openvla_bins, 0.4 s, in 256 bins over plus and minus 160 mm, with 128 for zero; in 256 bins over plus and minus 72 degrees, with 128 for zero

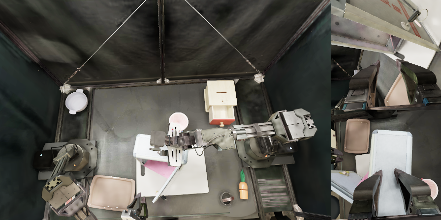R -23 149 761, -60 28 74, 2 -93 37, 24. L -100 367 826, 22 -67 71, 38 73 57, 30. Camera 1066, 0 -37 -93

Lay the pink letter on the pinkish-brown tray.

128 128 128 128 128 128 91 126 99 157 119 174 119 118
